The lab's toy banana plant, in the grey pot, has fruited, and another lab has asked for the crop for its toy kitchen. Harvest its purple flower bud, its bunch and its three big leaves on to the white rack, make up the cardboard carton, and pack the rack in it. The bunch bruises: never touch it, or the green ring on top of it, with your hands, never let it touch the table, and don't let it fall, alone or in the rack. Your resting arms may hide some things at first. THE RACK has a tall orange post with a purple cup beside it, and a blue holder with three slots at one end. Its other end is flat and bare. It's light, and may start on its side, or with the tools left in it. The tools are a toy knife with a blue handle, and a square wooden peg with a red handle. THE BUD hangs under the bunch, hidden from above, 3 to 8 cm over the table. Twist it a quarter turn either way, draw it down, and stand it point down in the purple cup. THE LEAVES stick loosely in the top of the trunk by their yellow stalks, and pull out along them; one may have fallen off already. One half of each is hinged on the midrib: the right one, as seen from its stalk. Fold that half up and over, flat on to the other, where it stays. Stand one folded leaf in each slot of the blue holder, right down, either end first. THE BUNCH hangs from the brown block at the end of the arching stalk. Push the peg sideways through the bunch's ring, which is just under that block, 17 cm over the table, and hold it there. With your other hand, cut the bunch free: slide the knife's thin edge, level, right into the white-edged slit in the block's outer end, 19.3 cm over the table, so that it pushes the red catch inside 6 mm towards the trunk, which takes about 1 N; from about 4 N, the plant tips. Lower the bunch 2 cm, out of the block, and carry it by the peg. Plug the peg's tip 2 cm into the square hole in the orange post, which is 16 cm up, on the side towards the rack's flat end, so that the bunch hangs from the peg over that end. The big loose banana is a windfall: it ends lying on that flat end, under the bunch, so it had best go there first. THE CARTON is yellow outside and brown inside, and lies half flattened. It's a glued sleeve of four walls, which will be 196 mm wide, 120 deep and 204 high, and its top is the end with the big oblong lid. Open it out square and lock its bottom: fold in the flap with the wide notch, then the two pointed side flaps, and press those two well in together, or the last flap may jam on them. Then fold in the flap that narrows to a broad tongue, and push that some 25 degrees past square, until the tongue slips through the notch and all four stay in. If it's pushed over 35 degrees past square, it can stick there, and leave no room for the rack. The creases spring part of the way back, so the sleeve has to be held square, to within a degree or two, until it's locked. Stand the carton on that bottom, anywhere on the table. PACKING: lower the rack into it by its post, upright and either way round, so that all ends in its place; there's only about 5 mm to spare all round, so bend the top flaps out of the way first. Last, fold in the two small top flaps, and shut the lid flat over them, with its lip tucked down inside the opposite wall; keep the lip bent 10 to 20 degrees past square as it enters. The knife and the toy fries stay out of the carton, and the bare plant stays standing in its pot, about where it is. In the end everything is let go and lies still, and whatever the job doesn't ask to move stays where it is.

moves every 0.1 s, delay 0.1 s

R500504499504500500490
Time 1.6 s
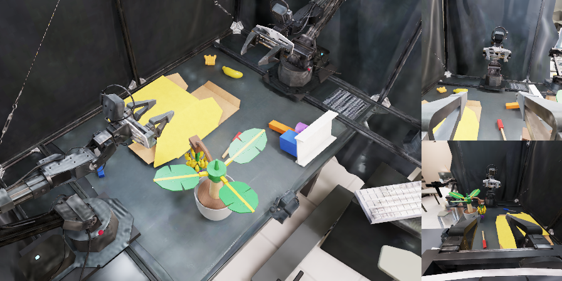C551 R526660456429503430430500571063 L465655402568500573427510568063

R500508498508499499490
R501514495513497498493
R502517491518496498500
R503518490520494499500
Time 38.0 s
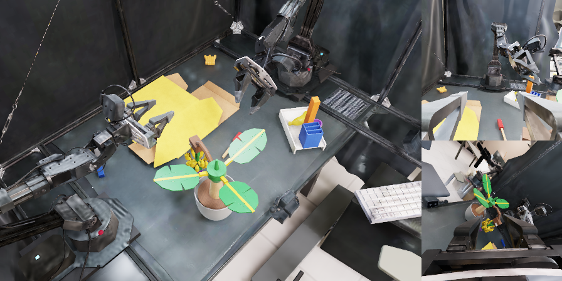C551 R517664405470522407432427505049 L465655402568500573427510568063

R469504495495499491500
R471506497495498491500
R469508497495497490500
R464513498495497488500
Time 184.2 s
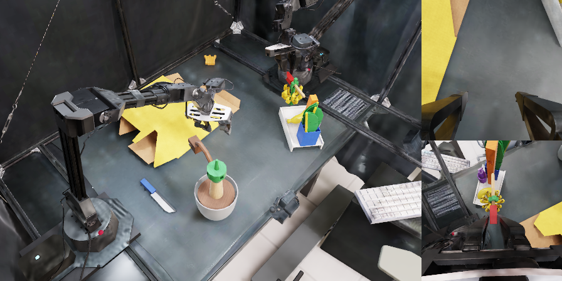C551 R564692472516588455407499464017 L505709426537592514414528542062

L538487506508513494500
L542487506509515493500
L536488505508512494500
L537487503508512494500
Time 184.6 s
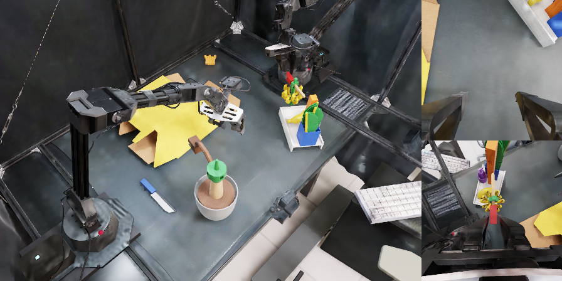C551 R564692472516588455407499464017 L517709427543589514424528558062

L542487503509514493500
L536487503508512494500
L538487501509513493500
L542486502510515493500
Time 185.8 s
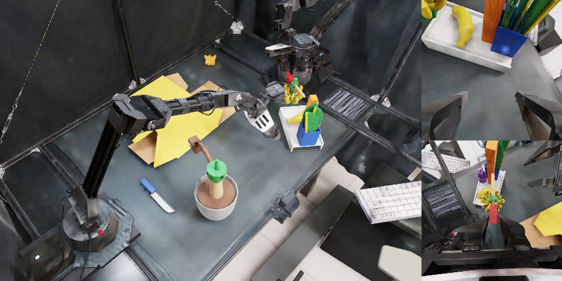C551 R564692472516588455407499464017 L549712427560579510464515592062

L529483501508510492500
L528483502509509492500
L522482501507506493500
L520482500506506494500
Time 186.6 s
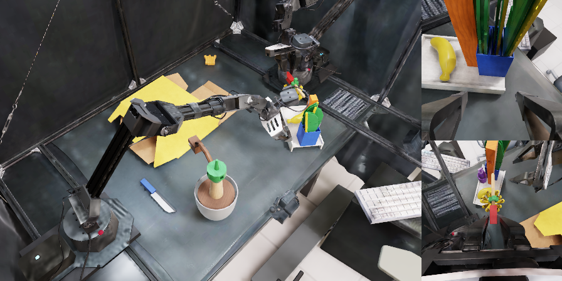C551 R564692472516588455407499464017 L561713427567573508483505598062

L515481502505504494500
L515481501505504494500
L512478502504503495500
L510479501503501496500
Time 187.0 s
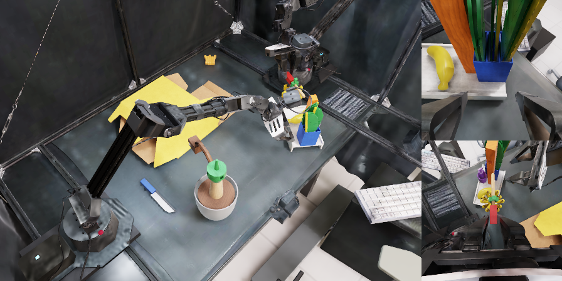C551 R564692472516588455407499464017 L564714428569572507488502599062

L508478499502501496500
L507479499502501496500
L506479500502500496500
L506479500502500496500
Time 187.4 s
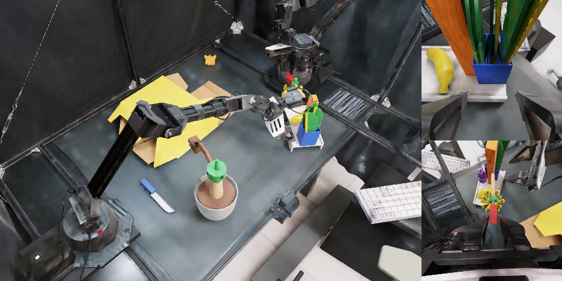C551 R564692472516588455407499464017 L565714428569572507489501599062

L505481500502500496500
L504482500501500497500
L503484501
L501488501
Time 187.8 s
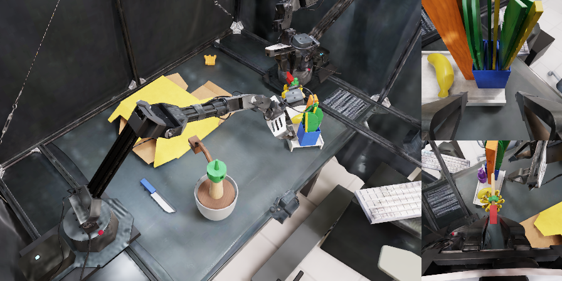C551 R564692472516588455407499464017 L566711428571570507489501599062

L500493500
L500498500
hold
hold
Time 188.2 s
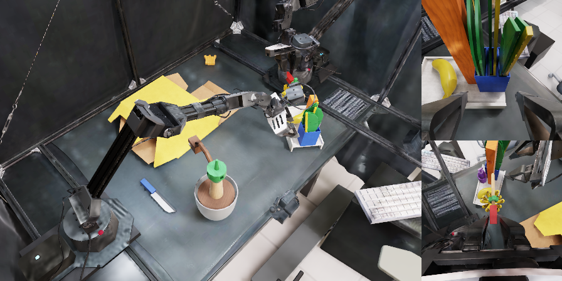C551 R564692472516588455407499464017 L566709428572569508489500599062

hold
L508507500
L516514500
L518521500
L516528498
L513527500
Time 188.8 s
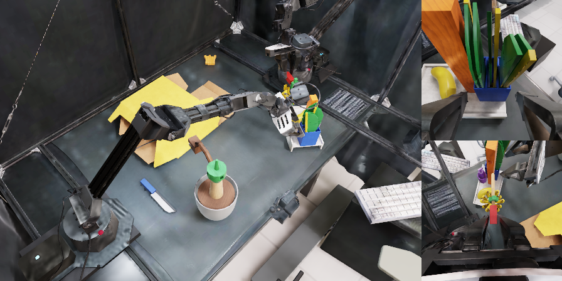C551 R564692472516588455407499464017 L571709428573568509489499599062

L511526501
L507522501
L503518500
L500516500
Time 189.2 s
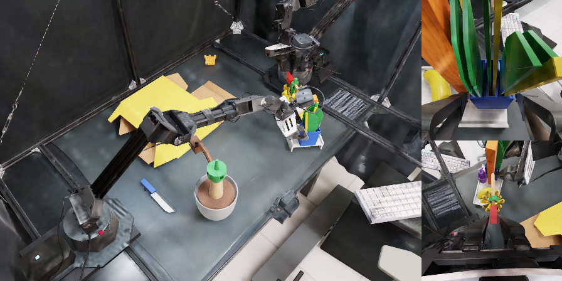C551 R564692472516588455407499464017 L575712428573568509489499599062

L500514499
L499515500
L499515500499500502460
L499511500499500501460
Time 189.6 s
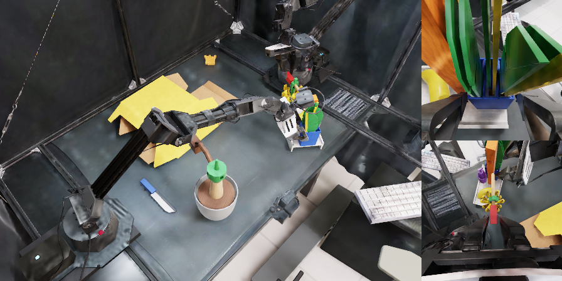C551 R564692472516588455407499464017 L575714428572569508489499599056

L500505500500500500460
L499505500500500500460
L499504500500500500460
L501502499500497501490
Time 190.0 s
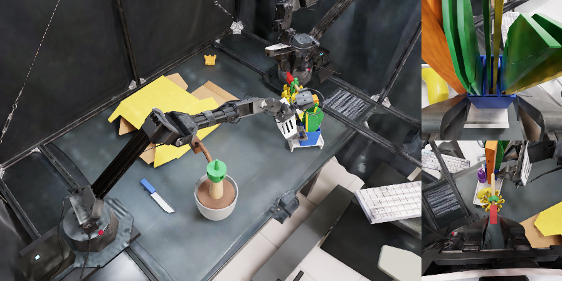C551 R564692472516588455407499464017 L575715428572568509489500599050

L501499499500493501490
L503500498500489501490
L502499498500488501490
L502499498500488500490
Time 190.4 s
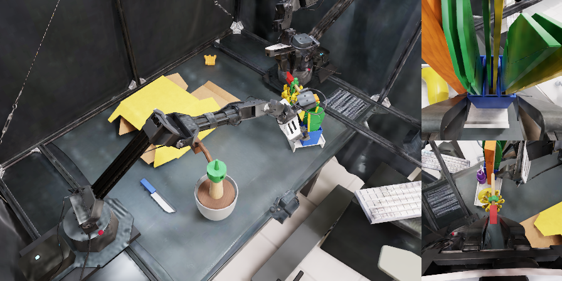C551 R564692472516588455407499464017 L576714429571568515479500598050

L502498497500488500490
L501502497500490501490
L500504497500492501490
L499504499500495501490
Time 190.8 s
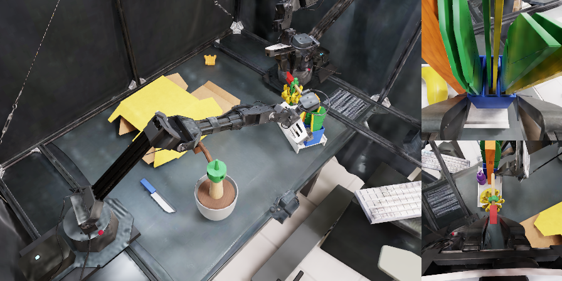C551 R564692472516588455407499464017 L578714428569568525466500594050

L498504499
L497504499
L497504498
L498503499
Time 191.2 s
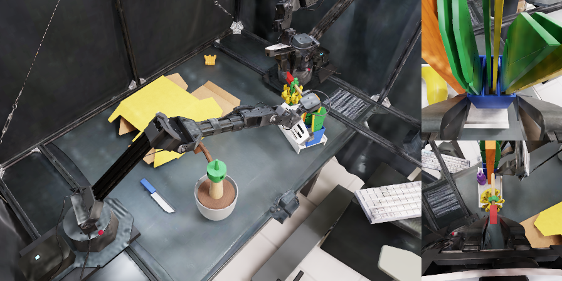C551 R564692472516588455407499464017 L578715428568568527463499593050

L498504498
L498504498
L497503499
L498503499
